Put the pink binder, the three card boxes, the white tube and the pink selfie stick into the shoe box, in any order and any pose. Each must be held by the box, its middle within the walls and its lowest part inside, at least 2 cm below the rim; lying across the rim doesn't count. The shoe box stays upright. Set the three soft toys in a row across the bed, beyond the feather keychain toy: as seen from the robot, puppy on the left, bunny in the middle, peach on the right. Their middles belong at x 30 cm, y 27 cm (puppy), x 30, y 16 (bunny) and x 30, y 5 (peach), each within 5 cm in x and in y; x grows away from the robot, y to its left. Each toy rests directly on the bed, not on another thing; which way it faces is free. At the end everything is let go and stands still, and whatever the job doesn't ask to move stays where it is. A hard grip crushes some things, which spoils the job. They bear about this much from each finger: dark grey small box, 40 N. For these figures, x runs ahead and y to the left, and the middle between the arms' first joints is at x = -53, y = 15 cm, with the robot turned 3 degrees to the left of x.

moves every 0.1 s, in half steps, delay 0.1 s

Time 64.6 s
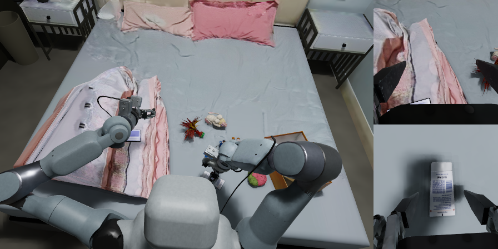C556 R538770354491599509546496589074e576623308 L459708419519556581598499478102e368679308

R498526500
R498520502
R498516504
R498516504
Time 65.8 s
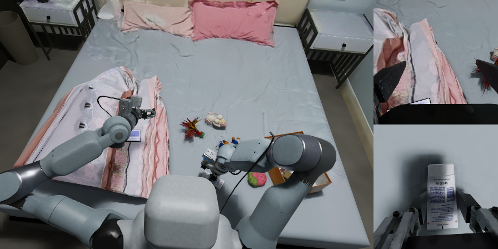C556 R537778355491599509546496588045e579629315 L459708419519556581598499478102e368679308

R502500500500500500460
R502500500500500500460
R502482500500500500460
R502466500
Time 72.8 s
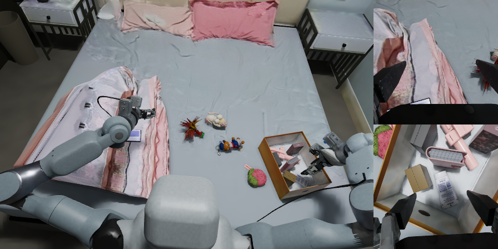C556 R643745356486598515576501565084e613636276 L459708419519556581598499478102e368679308

R432472486503528506500
R428480486504528504500
R424488483506528501500
R422492483506526501500
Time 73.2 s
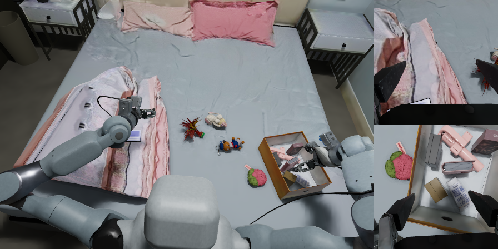C556 R630739354487597522589501547086e606629267 L459708419519556581598499478102e368679308

R421500481508526501500e434456467
R422504483508526501500e419450479
R427514476508528499500
R425522478510528499500
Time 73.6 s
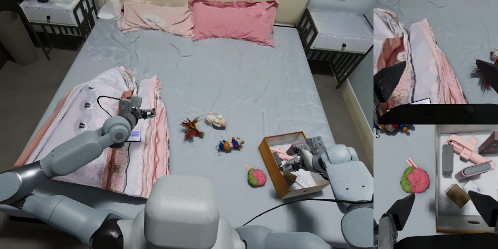C556 R616738353493594532596498527086e595622259 L459708419519556581598499478102e368679308

R427532478510526499500e438472485
R427540480512526499500e441474497
R437552479512526499500
R435558481512524499500
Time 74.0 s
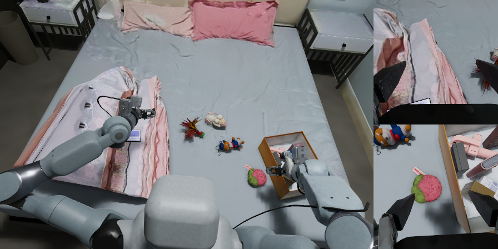C556 R603744351502591542600495506086e585618256 L459708419519556581598499478102e368679308

R448562490508520499500
R459564493504512500500
R471548497502506502500
R482538500
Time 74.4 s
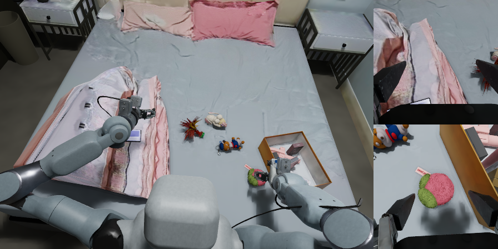C556 R595755351509587548600494493086e588618260 L459708419519556581598499478102e368679308

R495534507
R497532506
R499524506500502500500
R499520506
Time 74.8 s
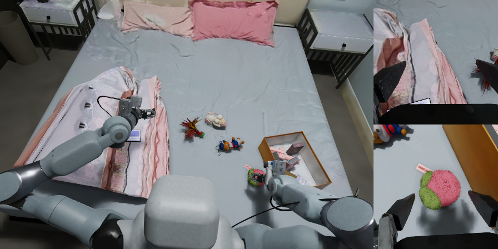C556 R593761352508587548600495492086e593620267 L459708419519556581598499478102e368679308

R498516504
R500514504
R501512506
R501514506
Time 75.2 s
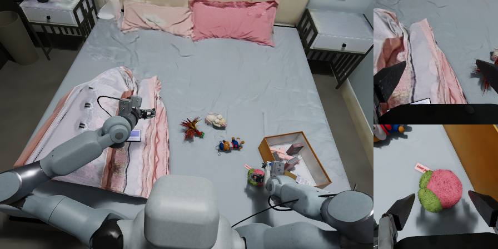C556 R593764353509587548599495491086e596622271 L459708419519556581598499478102e368679308

R501512506e519512510
R500508502e514508502
hold
hold
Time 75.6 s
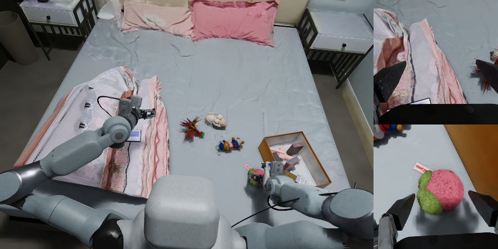C556 R593766353509587548599495491086e599624273 L459708419519556581598499478102e368679308

hold
R501522506492502501509
R499538510484504502509
R501530510486502502506
R501522512
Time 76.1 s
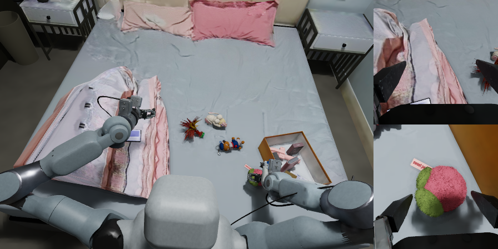C556 R593770354509590542599495490093e601625278 L459708419519556581598499478102e368679308

R501524510
R501526506
R501520506
R503516506
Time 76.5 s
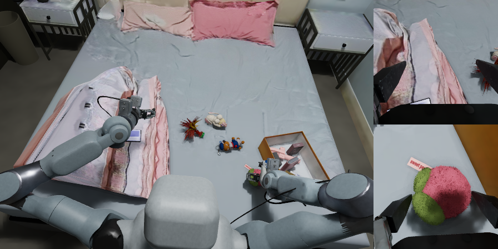C556 R593775356509591540599495490094e604629284 L459708419519556581598499478102e368679308

R503514506e517516510
R501514506e517516510
R498510504
R500508502
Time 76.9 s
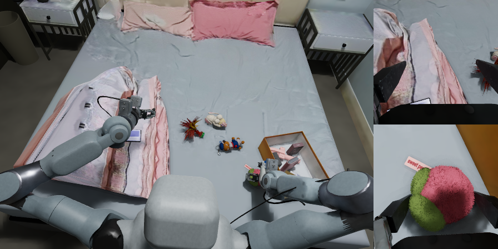C556 R593778357509591540599495490094e606631286 L459708419519556581598499478102e368679308

R502508504
R502504502500500500460
R500500502500500500460
R500498502500500500460
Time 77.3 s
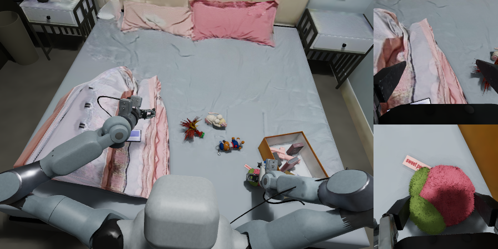C556 R593779357509591540599495490079e607632287 L459708419519556581598499478102e368679308

R500498500500500500460
R502500500500500500460
R500500500500500500460
R500482500500500500460
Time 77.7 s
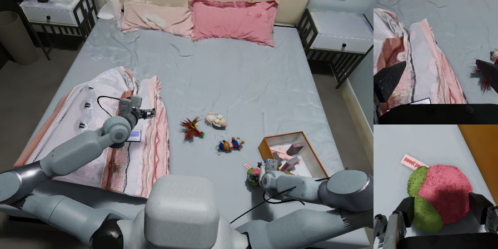C556 R593779357509591540599495490071e606632287 L459708419519556581598499478102e368679308

R500464502
R493440525
R485426544
R480432567506498497490e494490479
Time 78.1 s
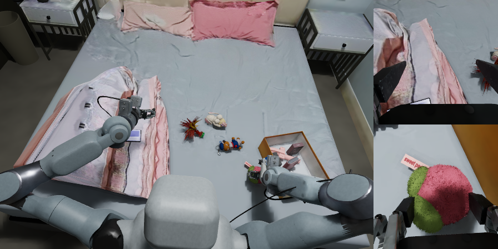C556 R592771359509592539599495489071e603628283 L459708419519556581598499478102e368679308

R478450571508498497490e510506499
R474464567506500499490
R476468567
R476468567504498500490e511512523
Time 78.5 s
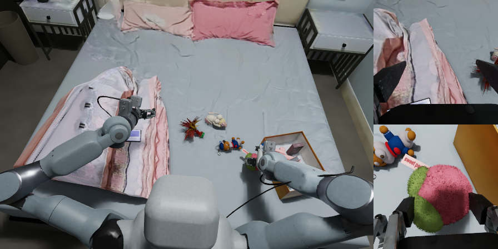C556 R588762372509590542599495489071e603628283 L459708419519556581598499478102e368679308

R478466567e520520520
R476470567506500501490
R476470571506500499490
R476474569
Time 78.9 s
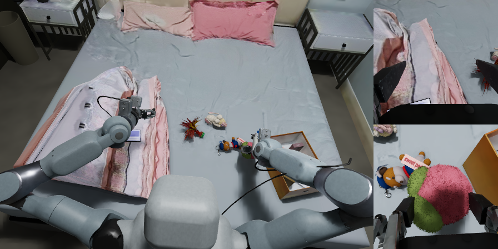C556 R583756384509589544599495489071e604630288 L459708419519556581598499478102e368679308

R476480571504498498490e517528542
R476488573506498499490e529538543
R472492572
R474494573504500500490
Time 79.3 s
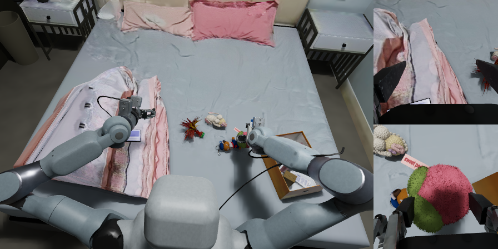C556 R579753398509588546599495490071e605634297 L459708419519556581598499478102e368679308

R474496575e504534556
R474500571504500500490e516544553
R472498574
R474498573506500499490
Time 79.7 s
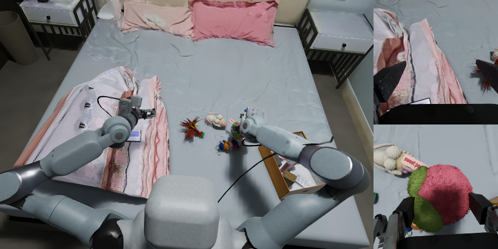C556 R574752412510587548599494490071e604639308 L459708419519556581598499478102e368679308

R474496573e500540552
R474500569e508550549
R474500573504500502490
R474498573
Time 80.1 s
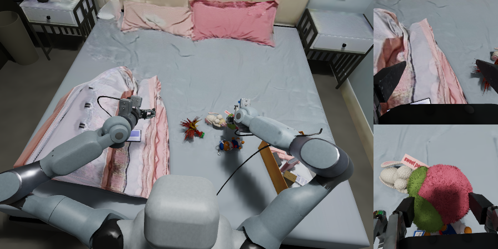C556 R569752425510586550599494490071e603646318 L459708419519556581598499478102e368679308

R472500574504500500490e488544550
R474504573504500500490e496554551
R474508571504500502490
R474508571504500502490
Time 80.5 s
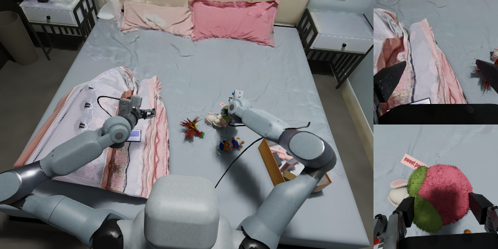C556 R564753439511585552599494490071e599654328 L459708419519556581598499478102e368679308

R474508573506500499490e477548547
R478510571e481556546
R474512569502502502490
R472508574504500502490
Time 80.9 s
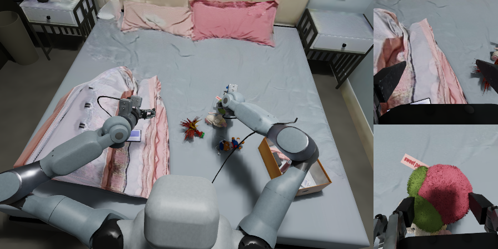C556 R559756453511583554599493490071e593663337 L459708419519556581598499478102e368679308

R476508573
R481520567504502500490e466560540
R481528567506502499490e468570538
R483554544
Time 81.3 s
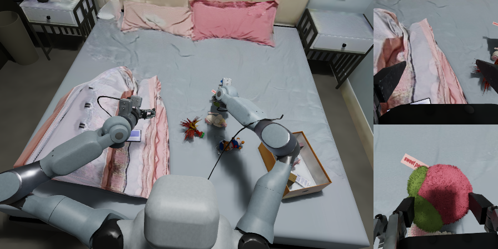C556 R554758467511582557599493490071e585671345 L459708419519556581598499478102e368679308

R489558527
R499542512
R503534506e505532506
R500534504e508532503
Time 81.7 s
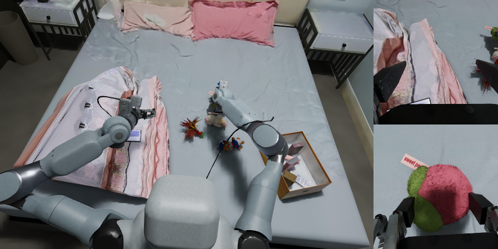C556 R552768472511581557599494490071e581680350 L459708419519556581598499478102e368679308

R498538498
R500528500502500500490
R500520502
R500516498
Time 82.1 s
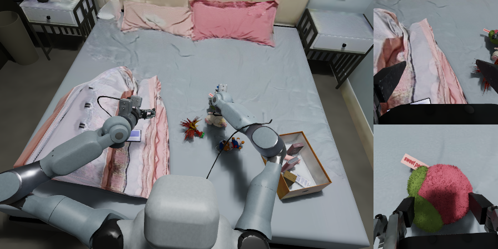C556 R552773472511581558599494489071e581685350 L459708419519556581598499478102e368679308

R500516498
R500514500
R500518500
R500518500
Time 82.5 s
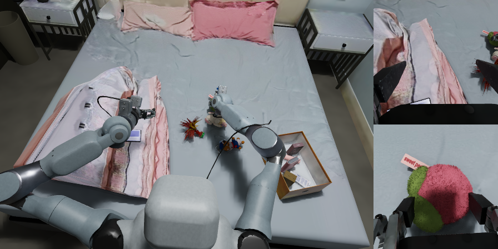C556 R552776472511581558599494490071e581686350 L459708419519556581598499478102e368679308

R500514500
R500508500
hold
hold
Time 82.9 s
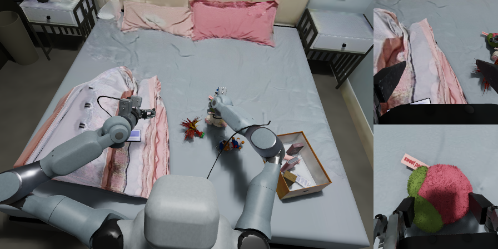C556 R552778472511581558599494490071e581687351 L459708419519556581598499478102e368679308

hold
R498502500500500500526
R500500500500500500526
R500500498500500500523
R500498498500500500508
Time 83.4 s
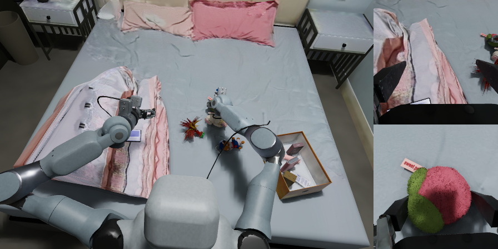C556 R552778472511581558599494490092e581687351 L459708419519556581598499478102e368679308

hold
R502496500
R503482494
R503468488
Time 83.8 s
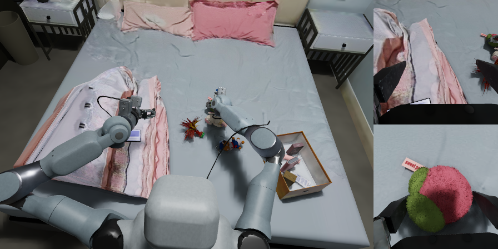C556 R551778471511581558599494490096e582686350 L459708419519556581598499478102e368679308

R495436476502488502500
R488416467504474504500
R494424464508466503506
R496452464508462503506
